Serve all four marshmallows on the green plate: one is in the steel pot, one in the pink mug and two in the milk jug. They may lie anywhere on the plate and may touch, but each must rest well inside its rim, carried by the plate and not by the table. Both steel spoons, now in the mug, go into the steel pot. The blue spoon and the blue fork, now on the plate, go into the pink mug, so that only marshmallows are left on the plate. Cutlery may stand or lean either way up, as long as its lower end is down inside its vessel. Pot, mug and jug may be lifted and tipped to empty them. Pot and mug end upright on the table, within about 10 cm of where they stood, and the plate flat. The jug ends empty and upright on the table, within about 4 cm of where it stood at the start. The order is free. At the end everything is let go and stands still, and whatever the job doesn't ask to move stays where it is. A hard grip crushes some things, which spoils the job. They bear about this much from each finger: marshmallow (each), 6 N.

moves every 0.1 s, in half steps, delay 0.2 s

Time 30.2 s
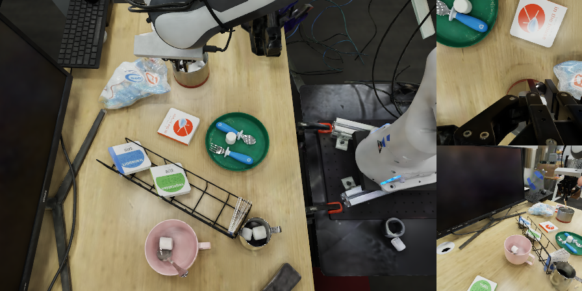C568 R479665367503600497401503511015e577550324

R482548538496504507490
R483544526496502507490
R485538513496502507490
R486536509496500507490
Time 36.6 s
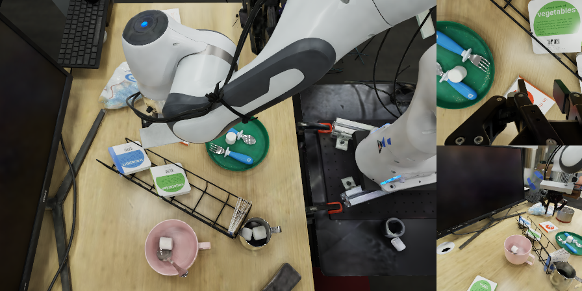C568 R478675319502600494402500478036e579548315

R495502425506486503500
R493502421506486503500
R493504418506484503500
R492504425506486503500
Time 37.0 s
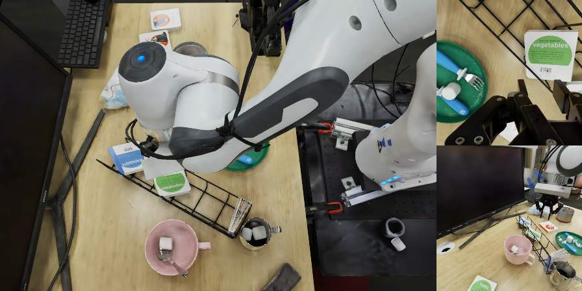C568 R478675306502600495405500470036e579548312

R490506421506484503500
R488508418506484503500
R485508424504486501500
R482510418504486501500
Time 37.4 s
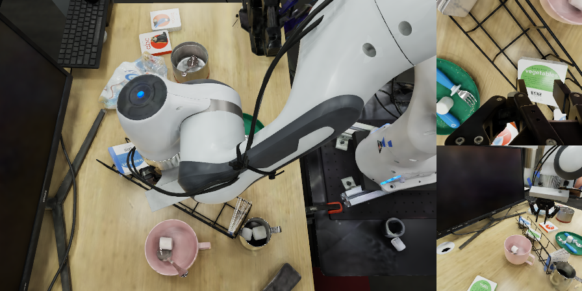C568 R479675293502600496408500461036e580549309

R478512417506484503500
R476516421506486503500
R473518415506484503500
R472520411504484501500
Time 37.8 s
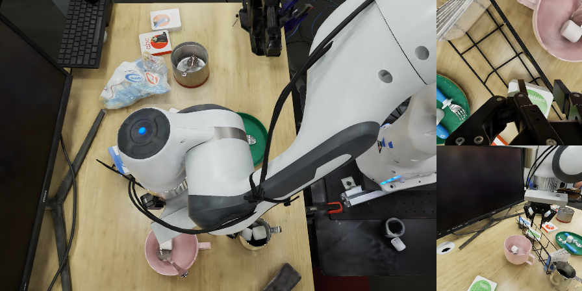C568 R481675281501600497412500453036e580549306

R471520418504486501500
R471522416504486501500
R472524423506488500500
R472522428506488500500
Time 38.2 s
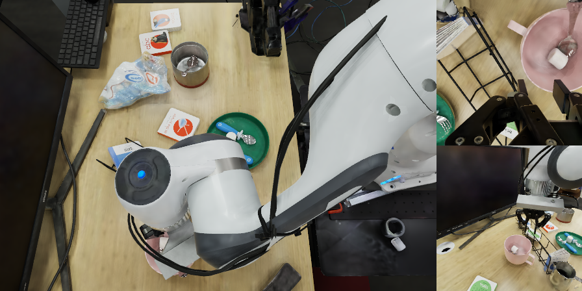C568 R481676268501600498416499446036e578551303

R474522438506490500500
R474518461506494500500
R476518468504496499500
R477518472504496499500
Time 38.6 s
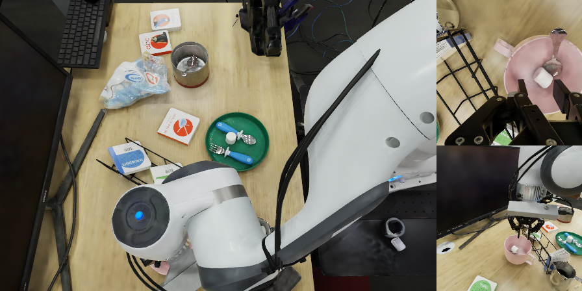C568 R480678259500600499420499441036e575553300

R478518473
R480518472504496499500
R481518473
R480518475504496499500
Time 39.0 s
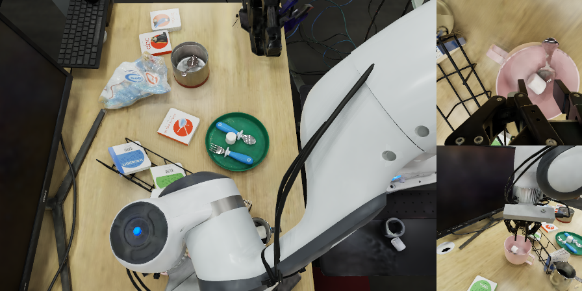C568 R480679256500600499421499439036e574554298

R481518476
R480516478
R480514483
R481514488
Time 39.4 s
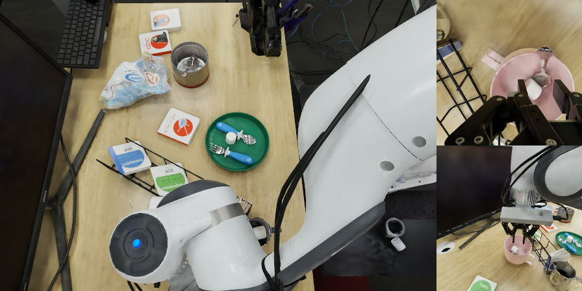C568 R480680253500600499422499437036e573555297

R483512492
R483512495
R483510495
R483510495
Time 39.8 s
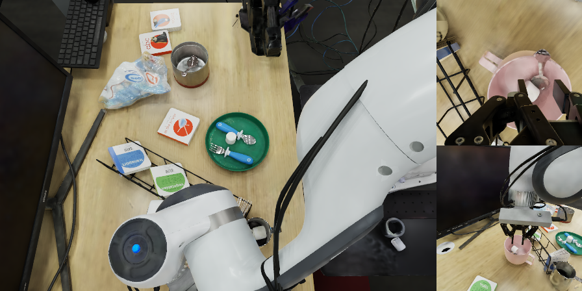C568 R479680252500600499422499437036e573555297

R486510495
R490508496
R493504499
R497500503
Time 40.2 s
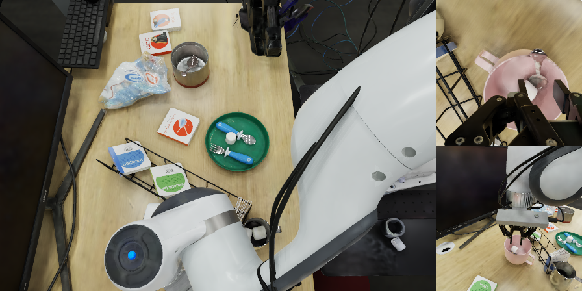C568 R478681251500600500422500437036e571556296

R500498503
R503496503
R504498501
R504498501
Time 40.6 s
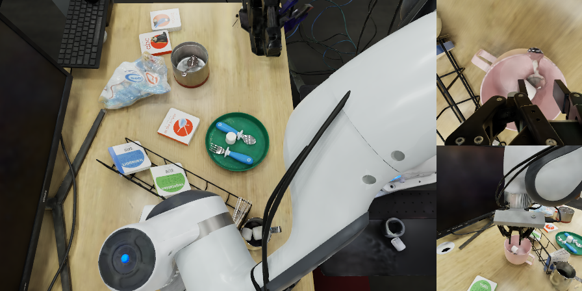C568 R477682251501600501422501438036e570557296

R504498501
R504498501
R504498501
R504498501
R504498501
R504498501
R504498501
R504498501
R504498501
R504498501
R503498503
R503498503
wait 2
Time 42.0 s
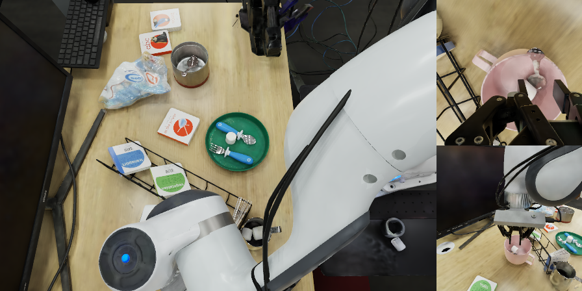C568 R477681251501600501422501438036e570557296

hold
hold
hold
R508506486
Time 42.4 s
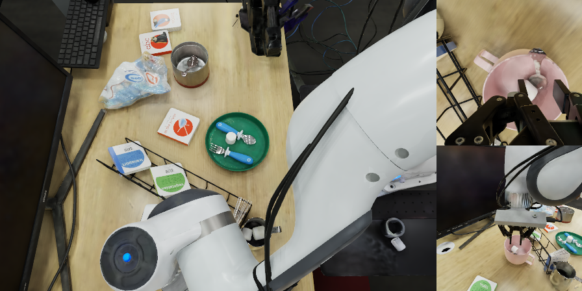C568 R478681251501600501422501438036e571557296

R518512473
R531518460500502500500
R536522451
R528528457
R518532467499504504500
R504536482499504504500
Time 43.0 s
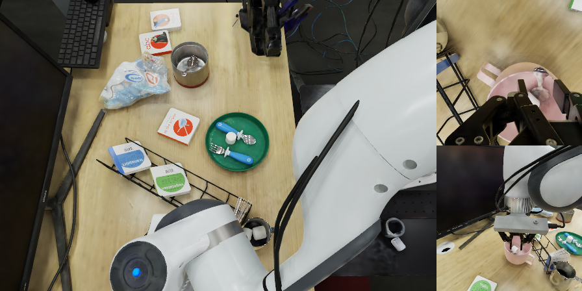C568 R483684246503600501422503437036e571557295

R496540490499504504500
R490534493499504504500
R486528492
R486522492
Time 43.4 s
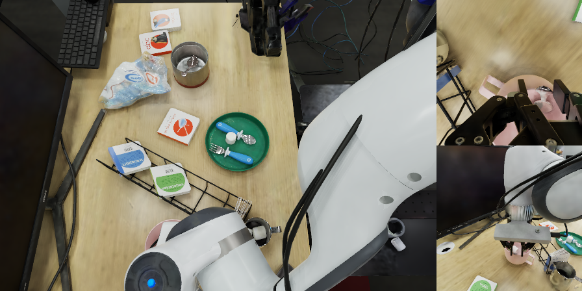C568 R486687245502600501422502437036e571557294

R484516490
R484514490499504504464
R484514490499504504464
R489514492500502503468
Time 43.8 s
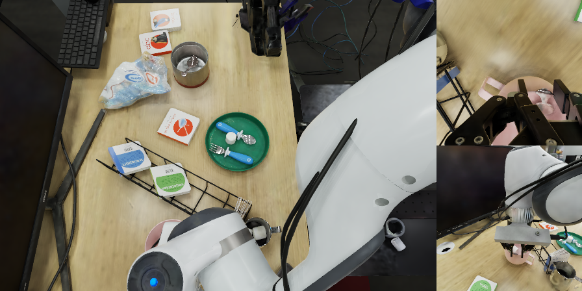C568 R485688245502600500422502438032e571557293

R491512494501502501478
R494510494501500501479
R494510494500500500479
R494508494500500500479
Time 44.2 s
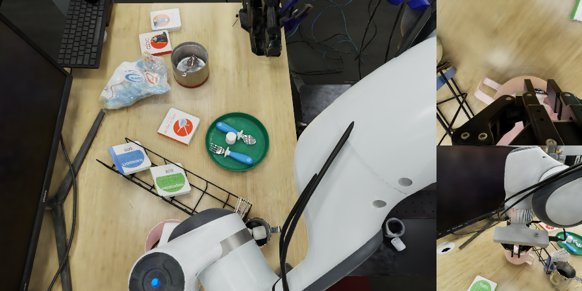C568 R484688244501600501421501438021e571558293

R494508494
R494508494
R494508494
R494508494
R497492494
R500476492497500497490
R507454484494500492490
R515432481490500487490
R525412480488498483490
R531396483487496482490
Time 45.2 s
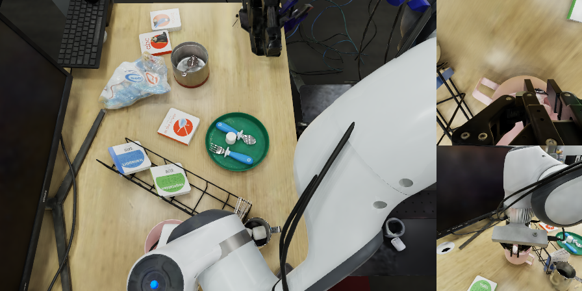C568 R484686243501600499420500440021e571557293

R521390501497496494490
R513390518509496508490
R507412530511496511490
R512438534513498510490
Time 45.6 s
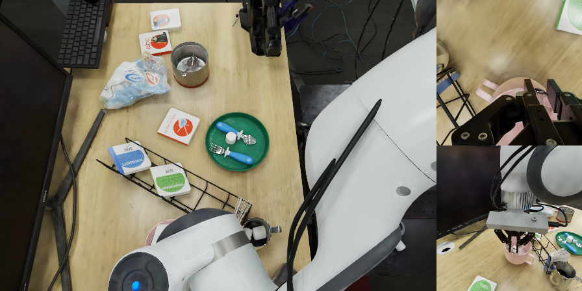C568 R484675241502600497421500439021e574555295

R515460537510498504490
R516474538509500503490
R515476537509500503490
R512476534507500504490
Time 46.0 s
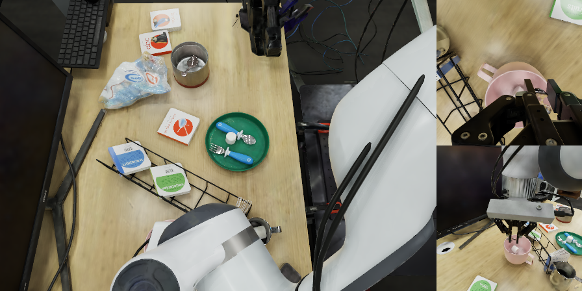C568 R482669243497600502421498438021e578552297

R512474531507500504490
R514474525506500503490
R516476521
R517478517
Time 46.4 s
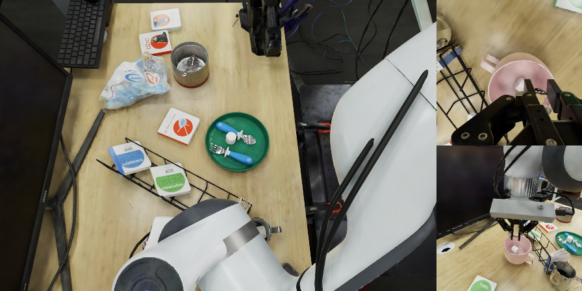C568 R481668246495600505421499438021e578552297

R519480515
R519480512
R519480512
R517480511
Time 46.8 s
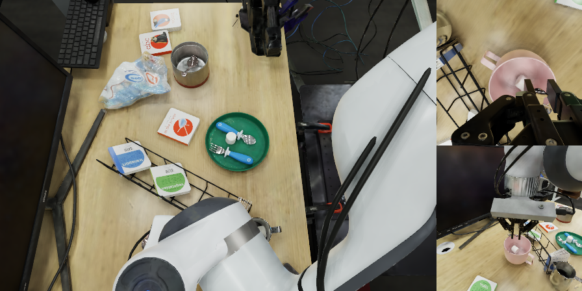C568 R481668247494600505421499438021e579551297

R516484510
R511492508
R507498504
hold
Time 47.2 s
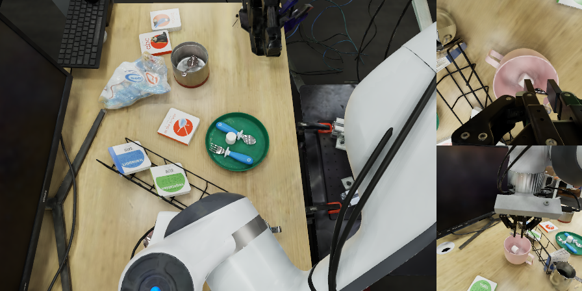C568 R483665248494600506421499438021e581550298

R499504499
R496504499
R494504497
R494504497
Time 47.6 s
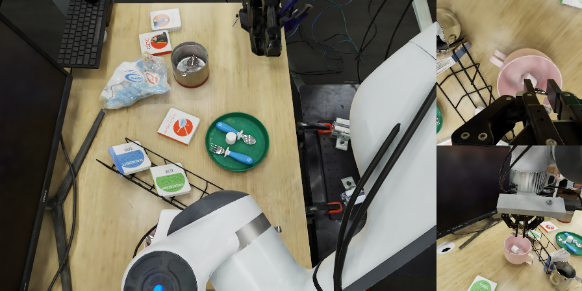C568 R484665249494600506421499438021e582549299

R494504497
R494504497
R494504497
R494504497
R494502497
R494500497
R493500496
R494498497
R496500499
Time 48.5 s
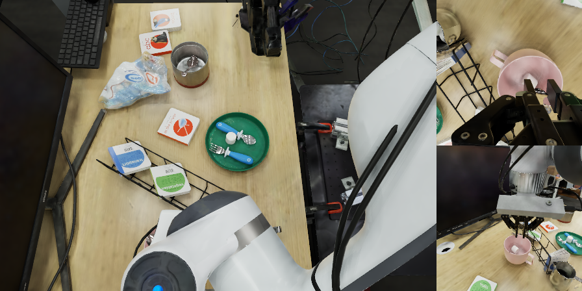C568 R484666249495600506421500438021e582550298

hold
hold
hold
hold
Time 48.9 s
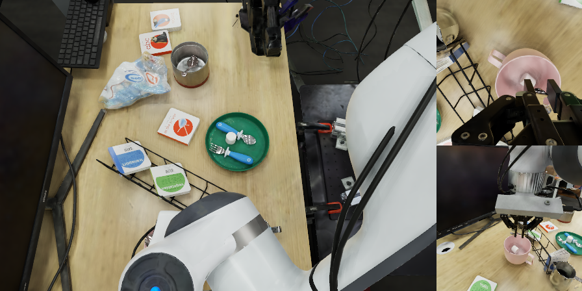C568 R483666249494600506421499439021e581550299

R503484523
R505470547499502499490
R509462573
R515456593
R524460593494498497490
R532468596493498496490
R539472594493498496490
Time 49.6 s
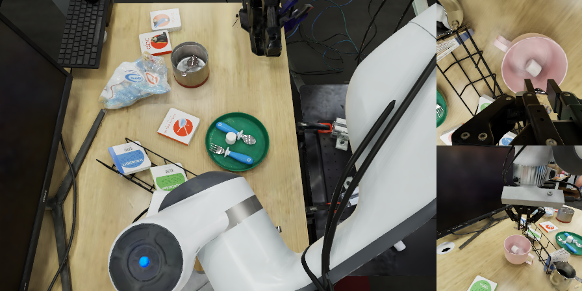C568 R480661260494600507420500440021e583548302

R541478587493498496490
R541480587493498496490
R541482590491498494490
R539482586491498494490
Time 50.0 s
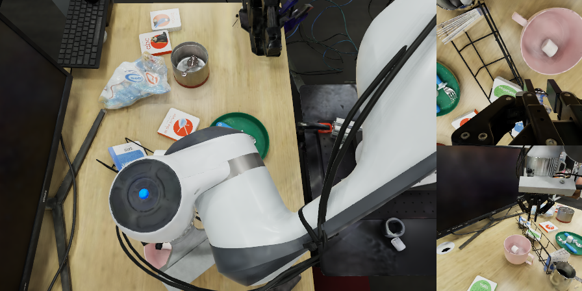C568 R481658273496600507419501441021e588546306

R538484587490498496490
R538484587491498497490
R538486582491498497490
R539486583491498497490
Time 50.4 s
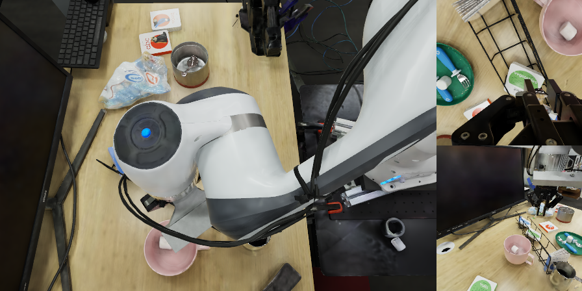C568 R483657287498600506419502441021e591544310

R538488584490498496490
R535488579491498497490
R535490582491500497490
R535492582490500499490
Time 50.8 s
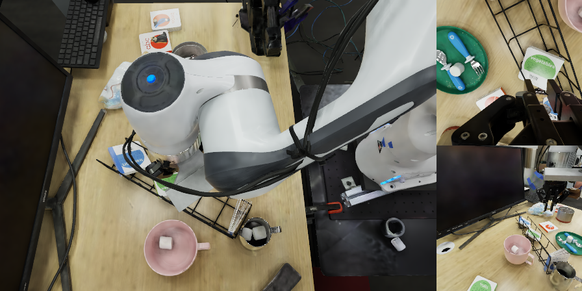C568 R484656301499600505419502442021e594543314

R535492576490498499490
R535494579490498499490
R534494580490498499490
R532494573490498499490
